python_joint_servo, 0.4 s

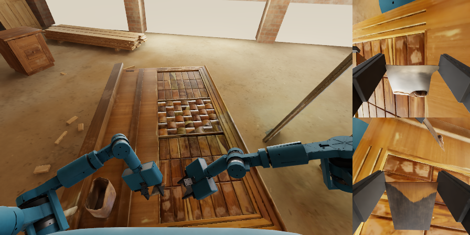R joints 162 -75 -23 90 91 -27 137, 395 -32 144, -8 63 -78, 95 29 14, 61. L joints -116 -87 146 -90 -50 90 119, 374 93 144, -28 -40 -87, -6 91 -40, 65. Torso joints 29. Base. Camera 60 1 891, 74 0 -68, 0 -100 1
right.servo_j([2.830, -1.303, -0.406, 1.571, 1.594, -0.463, 2.398])
right.gripper.move(0.061)
left.servo_j([-2.020, -1.526, 2.549, -1.570, -0.873, 1.566, 2.085])
left.gripper.move(0.065)
torso.move(0.029)
base.move(0.000, 0.000, 0.000)

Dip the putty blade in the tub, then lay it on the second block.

right.servo_j([2.797, -1.315, -0.345, 1.568, 1.488, -0.618, 2.435])
right.gripper.move(0.049)
left.servo_j([-2.001, -1.570, 2.578, -1.571, -0.758, 1.589, 2.197])
left.gripper.move(0.052)
